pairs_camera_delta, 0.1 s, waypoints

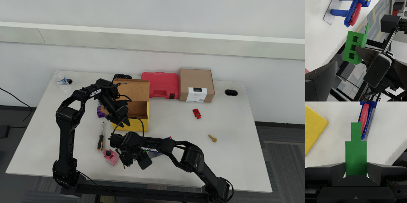R -65 260 966, 11 35 93, 57 75 -35, 38. L -143 121 956, 58 80 17, 53 -20 -83, 75. Camera 1136, 2 -55 -84

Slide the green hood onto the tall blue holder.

R: position x=-9 y=+6 z=+25 rotation rx=-3.7 ry=+7.1 rz=+6.3 grip=-38 | L: position x=+0 y=+1 z=+0 rotation rx=-0.1 ry=-0.4 rz=+0.4 grip=+1
